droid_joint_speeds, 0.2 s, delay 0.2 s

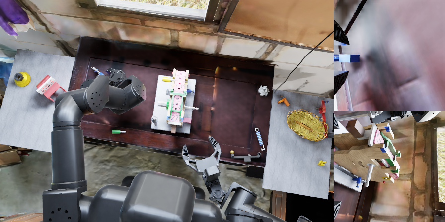R joints 9 -65 61 -130 -24 -14 -39, 294 -98 163, 86 45 -23, 47 -89 -1, 94. L joints -99 14 -155 -91 21 55 -36, 516 335 48, 32 59 -74, -88 47 0, 39. Camera 148 -8 1376, 19 3 -98, 16 -99 0

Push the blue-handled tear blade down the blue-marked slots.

[0.00, 0.00, 0.00, 0.00, 0.00, 0.00, 0.00, 0.01, 0.17, 0.12, 0.09, 0.19, -0.23, -0.09, -0.09, 0.60]
